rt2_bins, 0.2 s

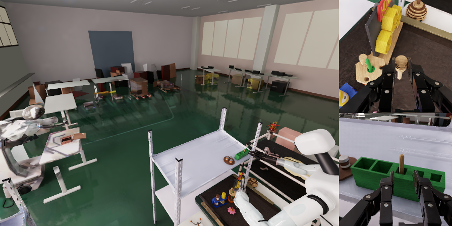R 645 -239 366, 93 35 -10, 36 -93 5, 28. L 450 84 222, 42 -69 -59, -85 -53 3, 17. Camera -117 1122 1421, 79 -45 -42, -49 -87 0

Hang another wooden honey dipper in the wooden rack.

0 128 128 128 128 128 128 181 145 127 127 132 128 131 255
